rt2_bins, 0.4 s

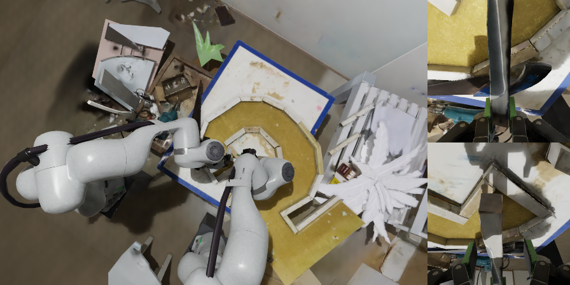R 433 -193 207, -14 40 -91, -95 -31 1, 63. L 386 -17 204, -6 17 -98, -95 -32 1, 22. Camera 377 -93 1359, 7 4 -100, 53 -85 0

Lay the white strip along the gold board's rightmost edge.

0 128 128 127 128 128 128 74 128 128 128 128 128 128 254
